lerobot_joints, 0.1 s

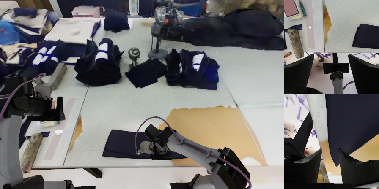R joints 44 84 53 -58 0 -43, 170 -180 72, 2 1 -100, 100 -5 2, 41. L joints 11 84 111 -87 6 10, 275 348 327, 51 -1 -86, -2 -100 0, 87. Camera -60 -41 883, 63 -2 -77, -3 -100 0
{"right_j1.pos": 43.9, "right_j2.pos": 84.3, "right_j3.pos": 53.4, "right_j4.pos": -58.2, "right_j5.pos": 0.1, "right_j6.pos": -43.2, "right_grip.pos": 48, "left_j1.pos": 10.6, "left_j2.pos": 84.4, "left_j3.pos": 111.0, "left_j4.pos": -86.6, "left_j5.pos": 6.1, "left_j6.pos": 10.0, "left_grip.pos": 100}

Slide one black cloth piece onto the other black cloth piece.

{"right_j1.pos": 38.6, "right_j2.pos": 80.8, "right_j3.pos": 55.0, "right_j4.pos": -60.3, "right_j5.pos": 0.7, "right_j6.pos": -40.0, "right_grip.pos": 48, "left_j1.pos": 10.6, "left_j2.pos": 84.4, "left_j3.pos": 111.0, "left_j4.pos": -86.6, "left_j5.pos": 6.1, "left_j6.pos": 10.0, "left_grip.pos": 100}
